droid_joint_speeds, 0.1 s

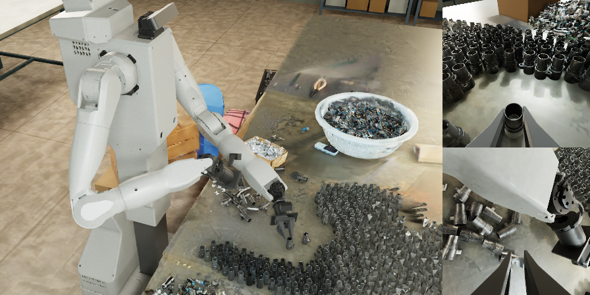R joints -4 -40 30 121 14 -42 43, 478 -77 148, 47 50 -73, 88 -31 36, 14. L joints 30 2 -40 -51 9 -2 30, 700 -180 38, 46 -84 -29, -88 -47 -5, 19. Camera 899 -1446 1310, -29 77 -56, 94 35 0

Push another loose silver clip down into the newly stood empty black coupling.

[0.28, 0.23, -0.38, -0.04, -0.12, 0.08, -0.29, 0.88, -0.01, -0.01, 0.02, 0.00, 0.03, -0.02, 0.00, 0.63]
